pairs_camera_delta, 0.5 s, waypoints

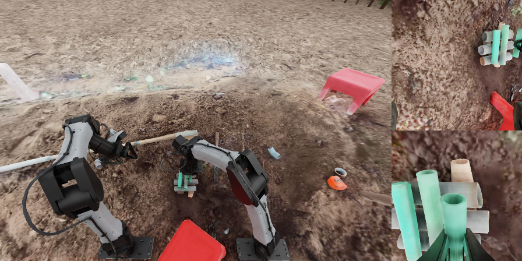R -25 214 832, -6 63 77, 100 4 4, 14. L -302 124 730, 49 53 69, 87 -30 -39, 96. Camera 835, 2 -66 -75

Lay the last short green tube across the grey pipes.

R: position x=+2 y=+3 z=+14 rotation rx=-1.6 ry=+0.9 rz=-0.8 grip=-7 | L: position x=+0 y=+0 z=+0 rotation rx=+0.0 ry=+0.0 rz=+0.0 grip=-1
